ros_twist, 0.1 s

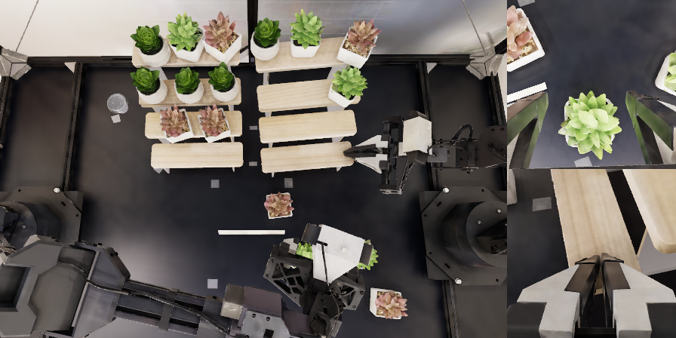R 168 -209 67, 11 86 -49, 99 -14 -1, 0. L -25 -114 120, 49 -18 -85, -32 -95 1, 57. Camera -4 -4 713, 21 0 -98, 0 -100 0

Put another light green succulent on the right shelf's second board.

right_twist: {linear: {x: 0.000, y: 0.000, z: -0.006}, angular: {x: 0.00, y: 0.00, z: 0.00}}
right_gripper: {position: 0.000}
left_twist: {linear: {x: -0.099, y: 0.027, z: -0.036}, angular: {x: 0.04, y: 0.05, z: 0.05}}
left_gripper: {position: 0.058}
